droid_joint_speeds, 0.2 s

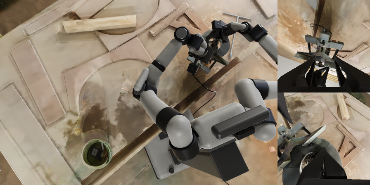R joints 22 79 33 -131 39 26 -64, 412 -248 265, 23 67 -71, 94 -34 -1, 0. L joints -43 4 -49 -96 -34 -77 -95, 326 -153 295, -1 -28 -96, 78 60 -19, 53. Camera 69 322 1410, 18 -10 -98, -40 -92 2

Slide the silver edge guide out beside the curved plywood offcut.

[-0.02, 0.03, -0.02, 0.00, -0.02, -0.01, 0.00, 1.00, -0.35, -0.09, -0.40, -0.06, -0.54, -0.02, 0.37, 0.40]
